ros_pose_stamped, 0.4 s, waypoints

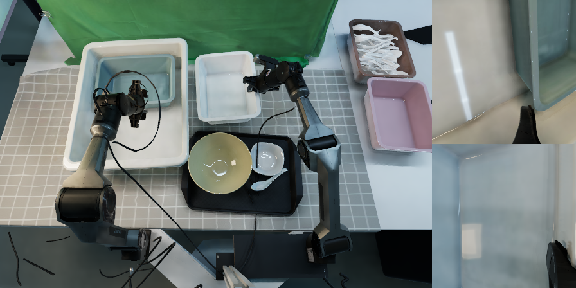R 553 -90 93, 28 41 -87, 6 -91 -41, 10. L 426 289 181, 53 -6 -85, 84 -8 53, 43. Camera -26 43 943, 38 0 -93, 2 -100 1
right_pose: {position: {x: 0.5528, y: -0.0896, z: 0.0932}, orientation: {x: -0.966, y: 0.003, z: -0.144, w: 0.212}}
right_gripper: {position: 0.0099}
left_pose: {position: {x: 0.4258, y: 0.2891, z: 0.1814}, orientation: {x: 0.711, y: 0.647, z: 0.182, w: 0.208}}
left_gripper: {position: 0.0428}

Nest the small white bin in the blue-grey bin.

right_pose: {position: {x: 0.4793, y: -0.0988, z: 0.2075}, orientation: {x: -0.957, y: -0.036, z: -0.182, w: 0.222}}
right_gripper: {position: 0.0000}
left_pose: {position: {x: 0.3755, y: 0.1861, z: 0.2627}, orientation: {x: 0.862, y: 0.408, z: 0.146, w: 0.263}}
left_gripper: {position: 0.0437}
